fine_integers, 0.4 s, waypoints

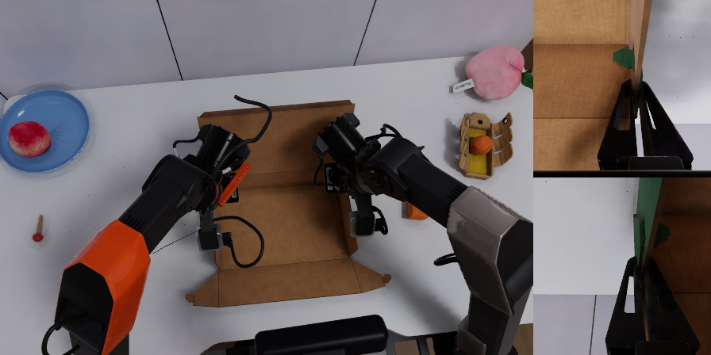R 341 -132 86, 33 -1 -94, 3 100 0, 5. L 344 124 86, 32 0 -95, 1 100 0, 5. Camera 74 50 870, 34 -4 -94, -11 -99 0
34130,-13203,8644,353,28057,-55,498,34420,12406,8616,191,28110,-23,511

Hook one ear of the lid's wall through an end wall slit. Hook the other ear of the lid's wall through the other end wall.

39014,-13303,8331,602,28058,-86,0,39548,12299,8401,152,28142,-4,0
